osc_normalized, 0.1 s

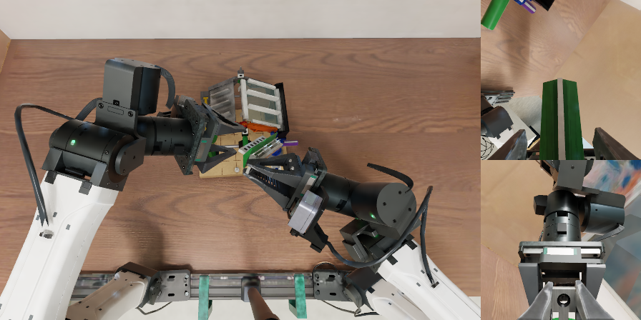R 190 11 376, 22 95 24, 61 -33 73, 14. L 257 41 333, 19 -83 -52, 60 -32 73, 45. Camera 62 32 784, 33 -1 -94, 0 -100 0

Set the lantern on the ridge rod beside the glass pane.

[0.000, 0.000, 0.000, 0.000, 0.000, 0.000, 1.00, 0.010, -0.029, -0.019, 0.000, 0.000, 0.000, 0.02]
